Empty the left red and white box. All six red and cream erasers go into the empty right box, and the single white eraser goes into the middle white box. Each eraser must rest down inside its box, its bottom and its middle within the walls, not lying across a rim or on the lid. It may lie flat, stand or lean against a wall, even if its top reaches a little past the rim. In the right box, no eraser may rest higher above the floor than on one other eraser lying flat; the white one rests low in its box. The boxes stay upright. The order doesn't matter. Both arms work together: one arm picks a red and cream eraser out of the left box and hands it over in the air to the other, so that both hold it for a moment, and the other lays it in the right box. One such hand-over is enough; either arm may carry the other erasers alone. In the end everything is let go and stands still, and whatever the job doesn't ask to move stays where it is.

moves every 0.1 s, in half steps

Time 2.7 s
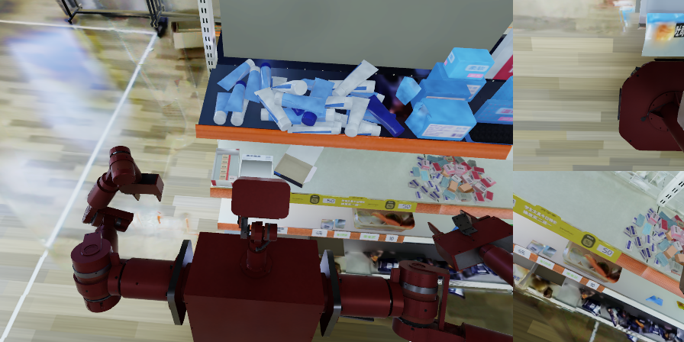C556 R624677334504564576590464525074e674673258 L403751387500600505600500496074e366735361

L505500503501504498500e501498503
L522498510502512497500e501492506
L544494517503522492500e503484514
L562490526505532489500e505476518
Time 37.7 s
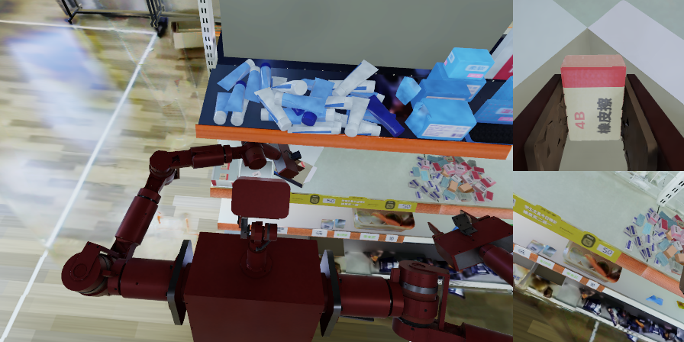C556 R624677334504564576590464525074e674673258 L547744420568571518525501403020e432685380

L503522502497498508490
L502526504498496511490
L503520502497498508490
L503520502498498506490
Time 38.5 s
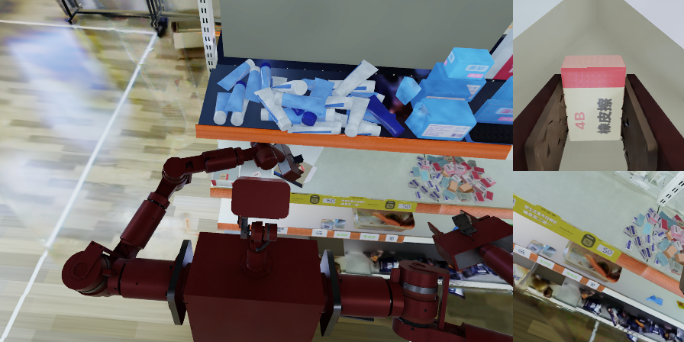C556 R624677334504564576590464525074e674673258 L548753422559579518528501404020e442688376

L501512498498498503514
L501504498500500500510
hold
hold
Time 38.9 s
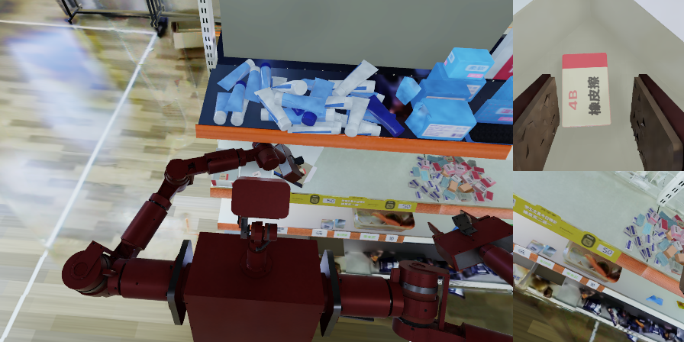C556 R624677334504564576590464525074e674673258 L548754421558580517528501404030e443689376

hold
hold
L499488502501494498500
L499478502502488497500
L497474501505484496500
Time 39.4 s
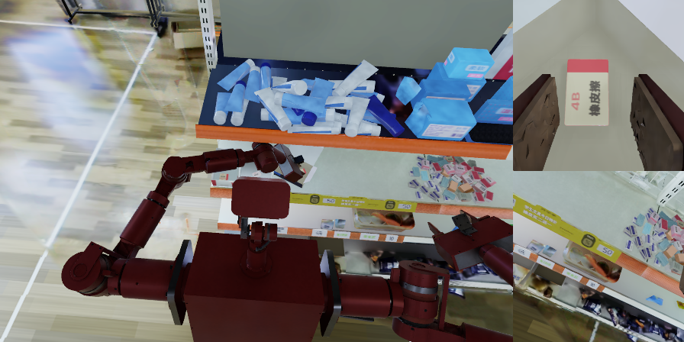C556 R624677334504564576590464525074e674673258 L548752421558578522535500406030e441685376

L497472498506482494500
L498478499508488495500
L497478501508490495500
L498472499507484493500
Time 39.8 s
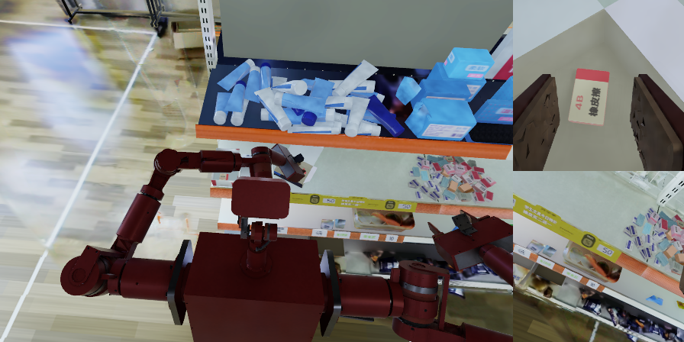C556 R624677334504564576590464525074e674673258 L548747420558575532546502411030e439676376

L498472499509484494500
L498472496512488493500
L499470497511486490500
L499470497510486492500e489494502
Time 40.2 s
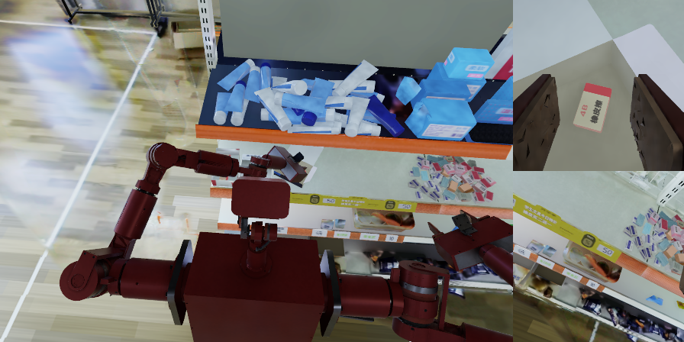C556 R624677334504564576590464525074e674673258 L547741420558568544557505418030e439667374

L499480497508492495500e487510508
L499482494509490494500
L499476494510486492500
L499474494513486492500
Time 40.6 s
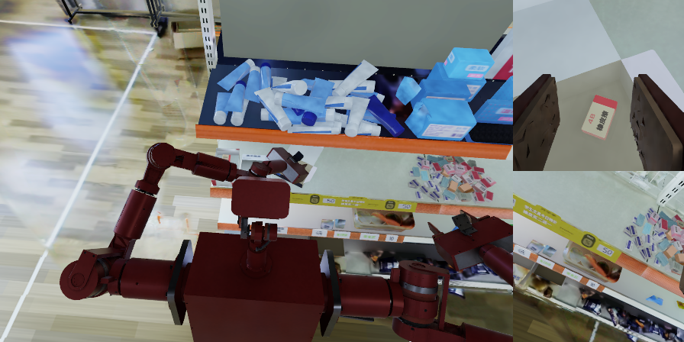C556 R624677334504564576590464525074e674673258 L547736419557562555565507425030e437668375

L501484496506490494500
L501496498
Le495510504
Le495512504
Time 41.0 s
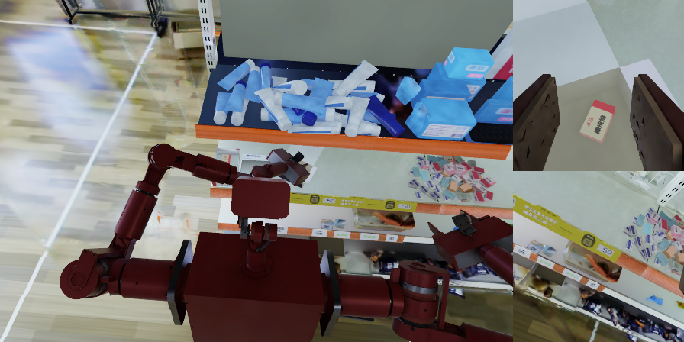C556 R624677334504564576590464525074e674673258 L547735418556560557567507426030e437669376

hold
hold
hold
L481504507499496502500e491498503
L429512525493480503500e470482506
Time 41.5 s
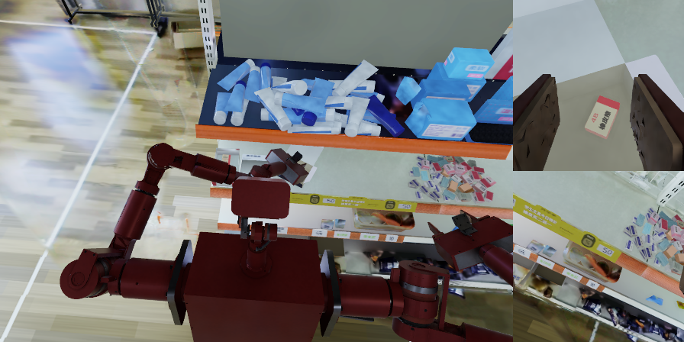C556 R624677334504564576590464525074e674673258 L543735420554561558570506429030e435668376

L366520544486458503500e444464509
L314524551481444504500e425452509
L282522542481436504500e412446503
L273514526485434505500e410448496
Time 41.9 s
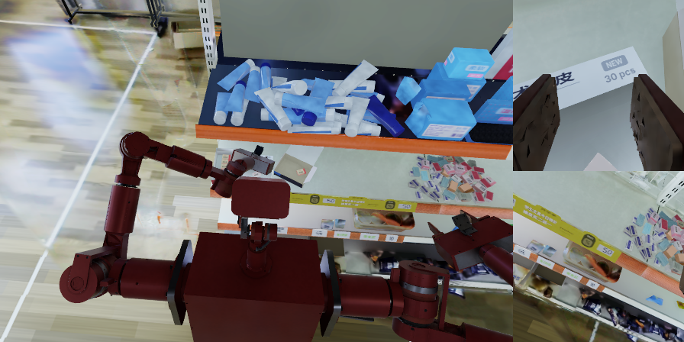C556 R624677334504564576590464525074e674673258 L502740428525571566594500465030e420659377

L289506508488438504500e417454491
L333502496492450502500e433466490
L399500494497470501500e459480493
L464498496499490502500e483492496
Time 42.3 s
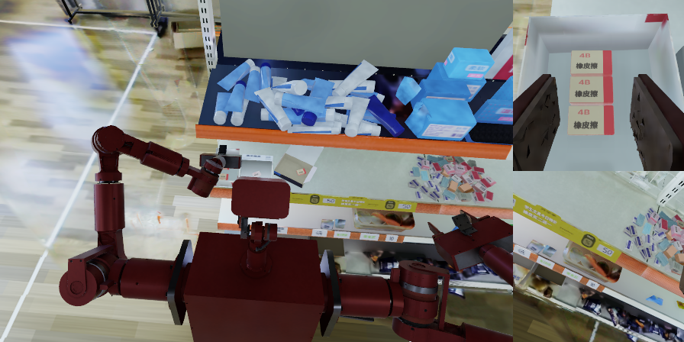C556 R624677334504564576590464525074e674673258 L472741428503574567600500496030e407652376

L496498499
hold
hold
hold
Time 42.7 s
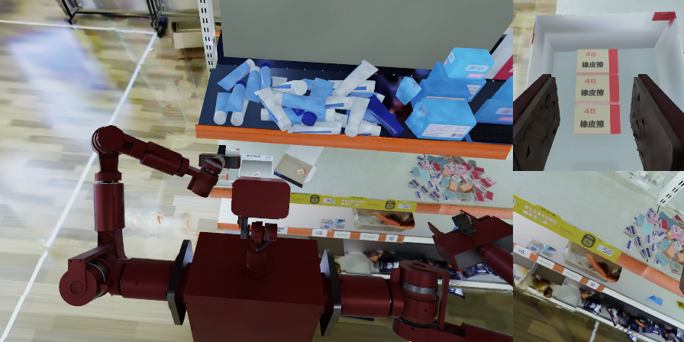C556 R624677334504564576590464525074e674673258 L471742428502575567600501496030e407652376

L500512500497502501517
L502524501494500501517
L503518499
L501518498496500499500
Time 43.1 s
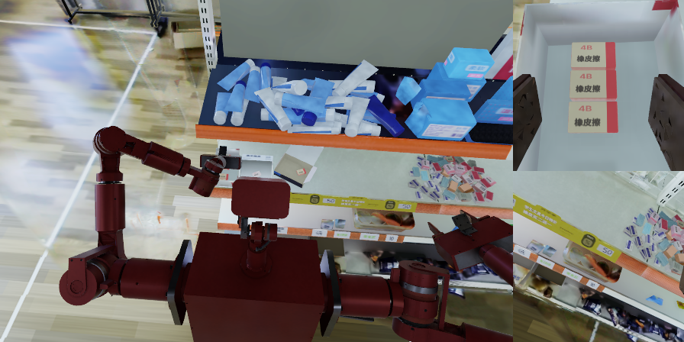C556 R624677334504564576590464525074e674673258 L472744428502576565600501496047e408653376

L500524500493500500500e493522510
L500528500493500500500
L500528500493500500500
L500526500493500500500
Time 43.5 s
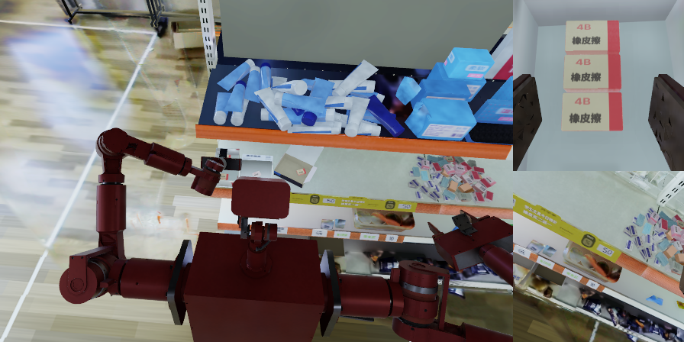C556 R624677334504564576590464525074e674673258 L472750428502580561600501496047e408658378

L500526500493500500500
L500524500
L500522500496498499500
L500512500497498501478
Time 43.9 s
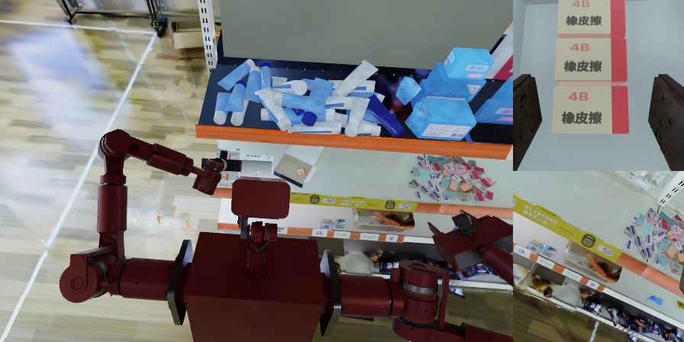C556 R624677334504564576590464525074e674673258 L472755428502582558600500496040e408661379

L501504498500500500478
L501502498500502500492e493508503
L500500500500500500492
L500500500500500500493
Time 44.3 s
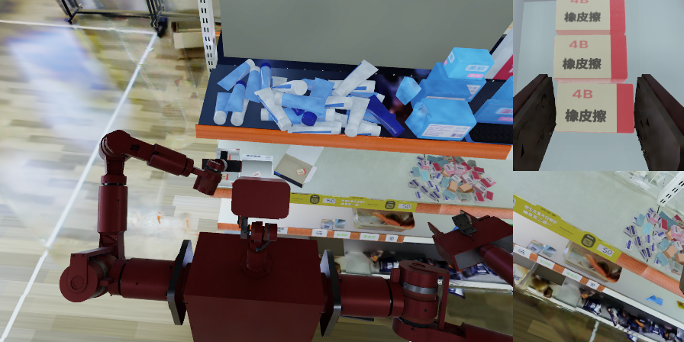C556 R624677334504564576590464525074e674673258 L472755428502582558600501496033e408661380

L501490498
L502478497501500498490
L501474498504500498490
L501472498504502501490
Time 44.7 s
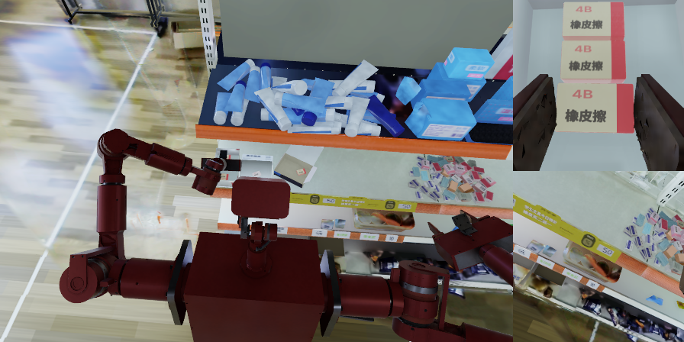C556 R624677334504564576590464525074e674673258 L472752428502581558600500496032e407660379

L501472498504504501490
L501472498
L500482500502502501504
L500482500503502499500
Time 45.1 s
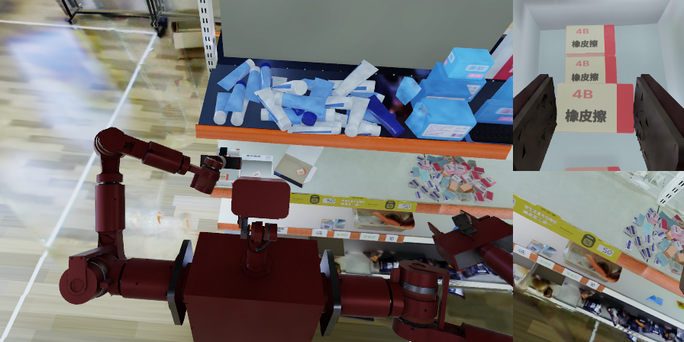C556 R624677334504564576590464525074e674673258 L472746427503580560600501494032e406656378

L501476498503504499490e484500499
L501482498e487506501
L500482500503502499504
L501474498504504501500
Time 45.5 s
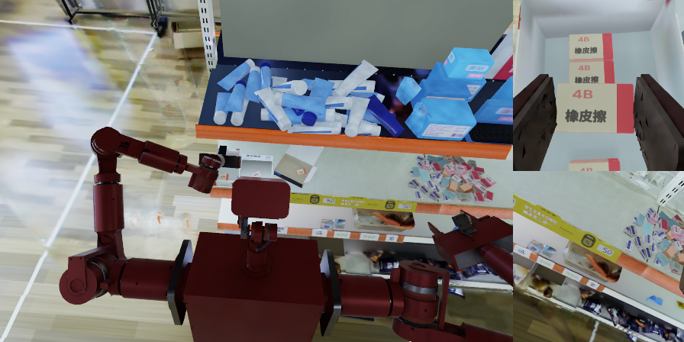C556 R624677334504564576590464525074e674673258 L472743427504579561600500492032e404656377

L501480498503504502490
L500494500
L500500500500500500504
hold
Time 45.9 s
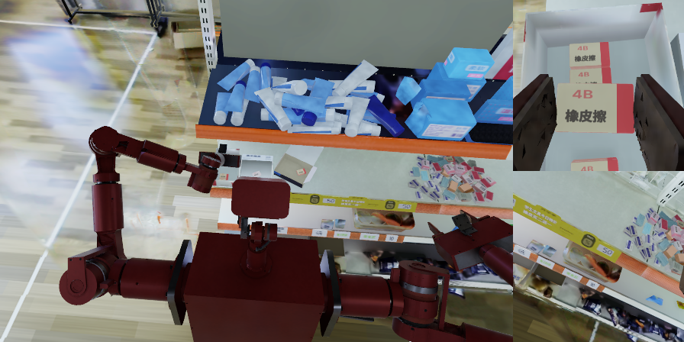C556 R624677334504564576590464525074e674673258 L472740427505578562600501491032e403654377

L499498502500500500490
L529498507503508499490e509508504
L608496513508532495504e543524511
L693492511516558494500e577540514
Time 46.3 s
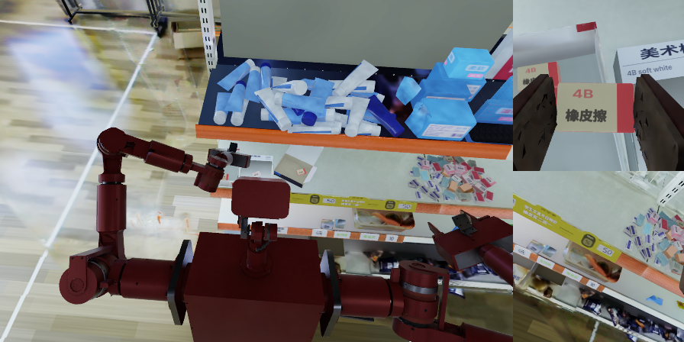C556 R624677334504564576590464525074e674673258 L489739429517575564596501473032e410658378

L740486494522572493490e599556512
L744482470524572492490e602562504
L705480457522560493504e588556497
L628486464515538495500e555536495
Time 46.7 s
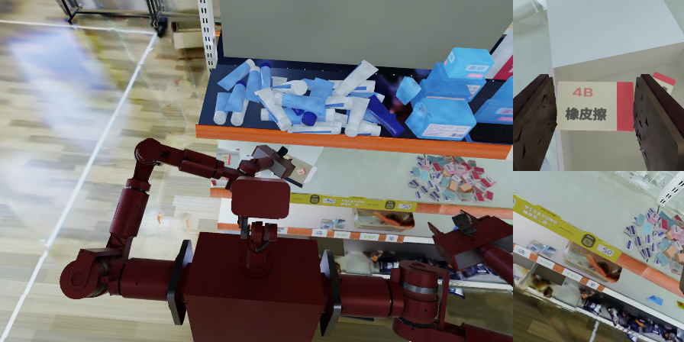C556 R624677334504564576590464525074e674673258 L535735423551563559573505432032e428669379

L549496484507514497490e521514497
L508500495
L500500500500500500504
hold
